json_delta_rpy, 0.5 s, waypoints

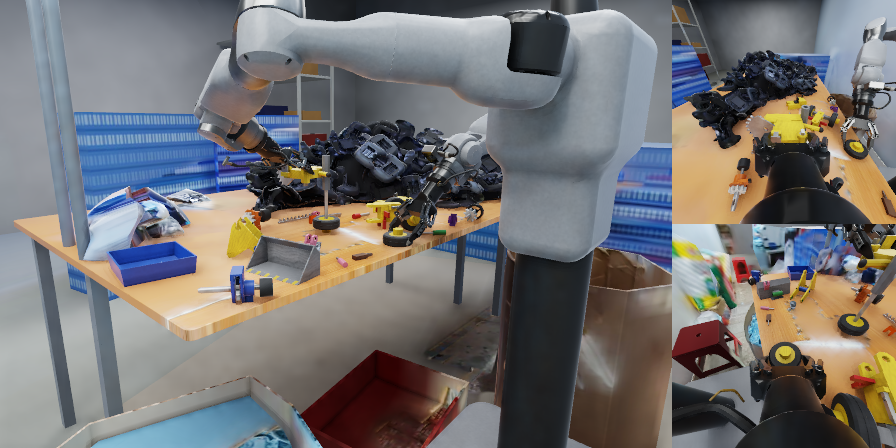R 352 -12 13, 17 69 -71, 97 -26 -1, 76. L 602 83 168, 10 -86 -50, -99 -12 1, 79. Camera -249 853 295, 67 -71 -23, -73 -68 0

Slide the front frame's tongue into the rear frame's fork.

{"right": {"position": {"x": -0.2, "y": 0.1, "z": 0.0}, "rotation": {"roll": 0.0, "pitch": 0.0, "yaw": 0.1}, "grip": 0.40}, "left": {"position": {"x": 0.0, "y": -0.1, "z": -16.8}, "rotation": {"roll": 0.2, "pitch": 0.0, "yaw": -0.2}, "grip": 0.43}}
